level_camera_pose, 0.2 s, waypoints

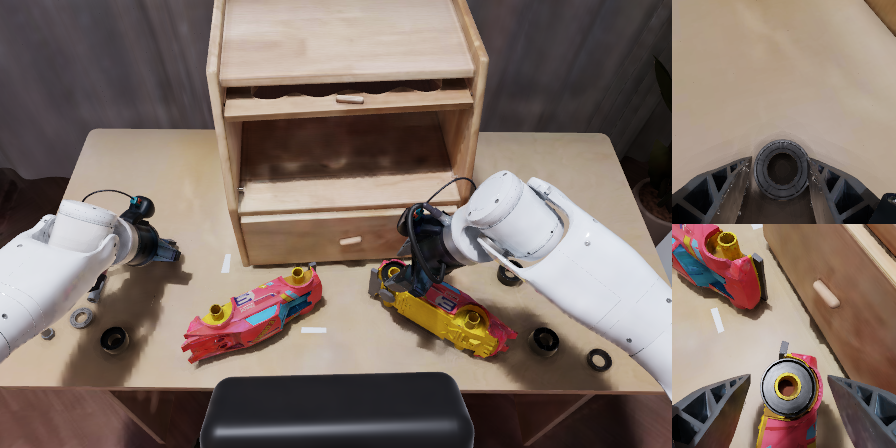R 109 732 436, -49 85 20, 38 0 93, 57. L -323 841 543, 17 85 49, 94 0 -33, 37. Camera 853, 1 81 58, 100 -1 0
R527683359451585520538500593057 L419710386517585549594500467037

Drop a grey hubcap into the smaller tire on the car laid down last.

R528679359451585520538500593064 L420706385517585549594500467000
